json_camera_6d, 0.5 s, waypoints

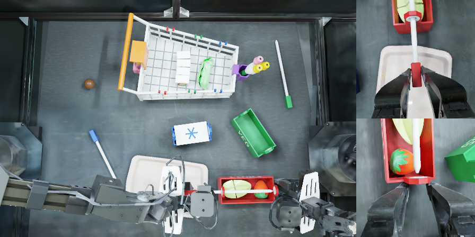R 268 184 799, -48 -16 86, -1 -98 -18, 23. L 31 193 769, 51 9 85, 3 99 -12, 13. Camera 862, 1 -14 -99
{"right": {"position": [0.268, 0.184, 0.799], "rotation": [-0.875, 0.092, -0.474, -0.006, -0.984, -0.181], "gripper": 0.023}, "left": {"position": [0.031, 0.193, 0.769], "rotation": [0.858, -0.081, -0.507, 0.025, 0.993, -0.115], "gripper": 0.013}}

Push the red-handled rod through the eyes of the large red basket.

{"right": {"position": [0.268, 0.184, 0.799], "rotation": [-0.876, 0.093, -0.474, -0.006, -0.983, -0.182], "gripper": 0.022}, "left": {"position": [0.040, 0.191, 0.766], "rotation": [0.856, -0.083, -0.510, 0.027, 0.993, -0.116], "gripper": 0.000}}
